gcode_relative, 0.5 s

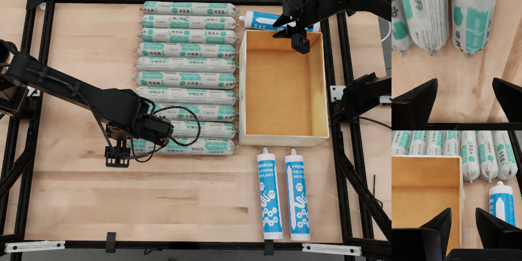R 202 -247 115, 3 62 -78, 100 -3 1, 27. L -92 174 72, 1 24 -97, -100 1 0, 62. Camera -295 -23 915, 25 -1 -97, 1 -100 1

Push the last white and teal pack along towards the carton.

T1 G91 G1 X0.4 Y-5.5 Z29.3 A0.0 B0.0 C0.0 S27.6
T2 G91 G1 X0.0 Y0.0 Z0.0 A0.0 B0.0 C0.0 S62.6
